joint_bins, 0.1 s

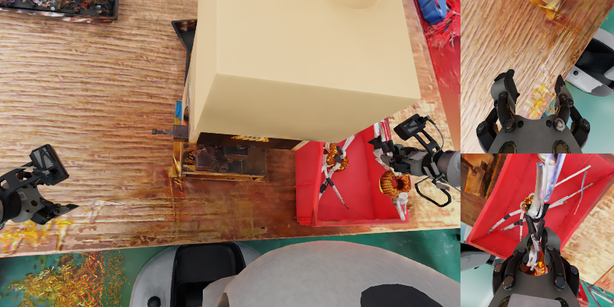R joints -63 18 39 -119 -5 -6 27, 328 -395 212, 40 23 -89, 46 -89 -2, 16. L joints 95 18 -45 -106 41 -23 19, 260 403 177, 31 -50 -81, -85 -53 1, 74. Camera 151 196 880, 26 -22 -94, -6 -97 22

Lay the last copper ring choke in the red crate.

128 125 128 129 129 134 126 0 128 128 128 128 128 128 128 158
